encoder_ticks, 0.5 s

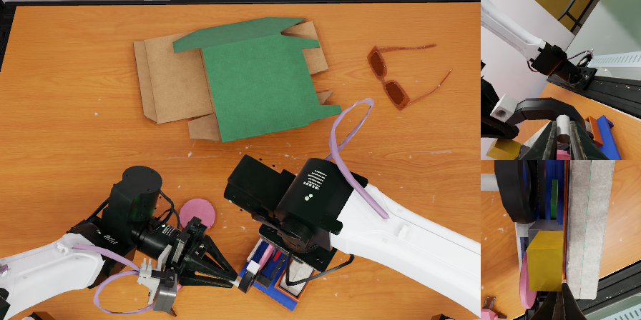R joints 57 90 78 -78 5 91, 159 -81 148, 7 -4 -100, -55 -84 0, 0. L joints -35 83 23 27 81 83, 108 26 139, -46 -88 -9, -54 35 -76, 10. Camera -7 -6 850, 40 2 -92, 0 -100 -2
2698,3075,2941,1159,2103,3080,0,1653,2988,2312,2351,2970,2994,10

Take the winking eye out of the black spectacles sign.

2698,3075,2941,1159,2103,3080,0,1653,3017,2298,2332,2973,2996,8
